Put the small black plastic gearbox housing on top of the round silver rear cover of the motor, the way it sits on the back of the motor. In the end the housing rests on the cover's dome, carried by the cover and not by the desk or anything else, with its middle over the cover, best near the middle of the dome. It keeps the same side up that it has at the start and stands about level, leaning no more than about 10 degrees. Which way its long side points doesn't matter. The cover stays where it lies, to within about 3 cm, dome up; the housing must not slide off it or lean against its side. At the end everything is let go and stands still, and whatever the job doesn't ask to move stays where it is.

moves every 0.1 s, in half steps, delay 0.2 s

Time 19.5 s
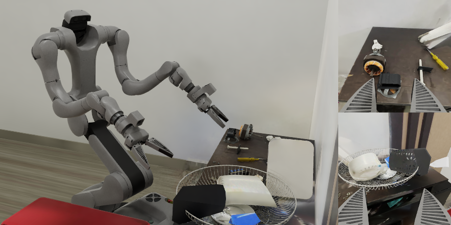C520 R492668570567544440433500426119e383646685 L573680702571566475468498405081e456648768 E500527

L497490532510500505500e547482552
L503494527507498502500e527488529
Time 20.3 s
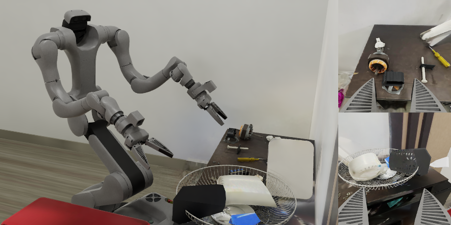C520 R492668570567544440433500426119e383646685 L572678705568570477468500405081e465644779 E500527

hold
hold
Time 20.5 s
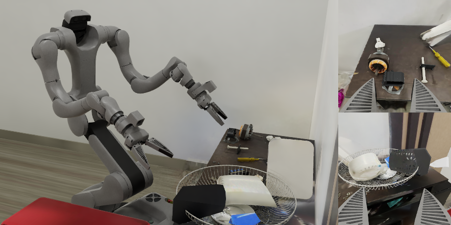C520 R492668570567544440433500426119e383646685 L572678705568570478469500405081e465644779 E500527

hold
hold
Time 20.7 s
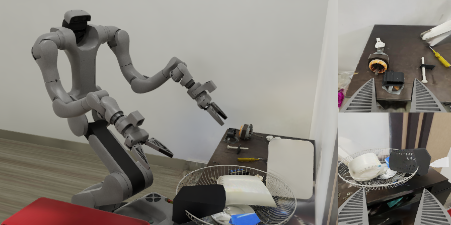C520 R492668570567544440433500426119e383646685 L572678706568570478469500405081e465644779 E500527

hold
hold
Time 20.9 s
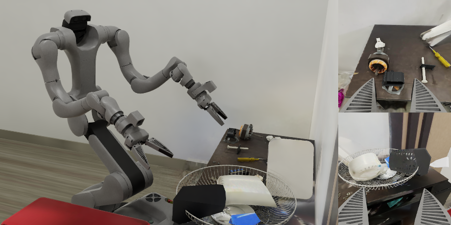C520 R492668570567544440433500426119e383646685 L572678705568570478469500405081e465644779 E500527

hold
hold
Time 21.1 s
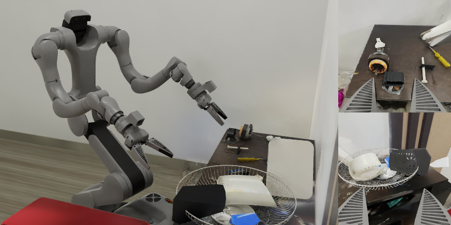C520 R492668570567544440433500426119e383646685 L572678705568570478469500405081e465644779 E500527

hold
hold
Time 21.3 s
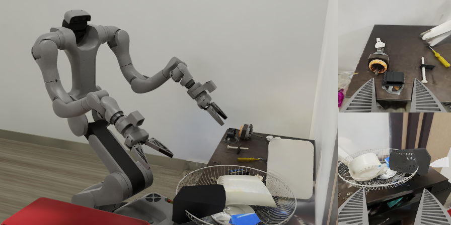C520 R492668570567544440433500426119e383646685 L572678705568570478469500405081e465644779 E500527

done
